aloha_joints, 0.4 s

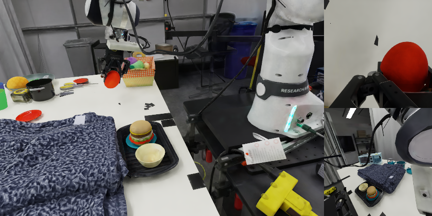R joints -23 34 -22 -112 45 143 -9, 467 -425 106, 24 8 -97, 91 33 25, 58. Camera 416 467 416, -16 -87 -46, -98 20 -5
[-0.406, 0.586, -0.392, -1.961, 0.793, 2.494, -0.149, 0.65]

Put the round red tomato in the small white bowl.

[-0.402, 0.568, -0.396, -1.977, 0.786, 2.489, -0.146, 0.21]
